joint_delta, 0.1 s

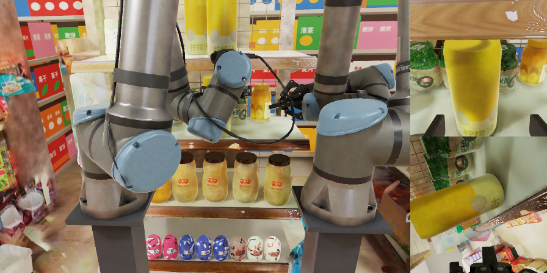R joints -92 -111 -154 27 157 54, 335 -152 133, 27 90 -35, -41 -23 -88, 1. L joints -136 -103 -153 40 135 -26, 321 2 166, 92 7 -40, 7 -100 -2, 88. Camera -574 -11 380, 93 8 -36, 7 -100 -2

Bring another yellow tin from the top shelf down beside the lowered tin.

R487532492459509488499 L492513505482508496500
